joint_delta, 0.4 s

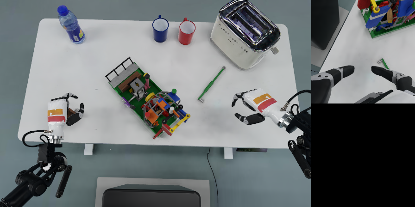R joints 95 -71 -30 88 -61 3 26, 412 -273 225, -3 55 -84, 90 38 22, 25, tips -8 108 204, -9 157 208, -16 119 145, -37 123 145, -55 128 144. L joints -9 44 -43 -95 101 44 20, 444 297 136, 61 -51 -60, 79 40 46, 28, tips -16 120 185, -11 175 185, 1 134 131, 21 141 129, 39 150 128. Camera 182 -12 1023, 29 1 -96, 4 -100 0

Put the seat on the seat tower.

R500500500500500500500505t500500500i500500500m500500500 L664380325560415501360497t500500500
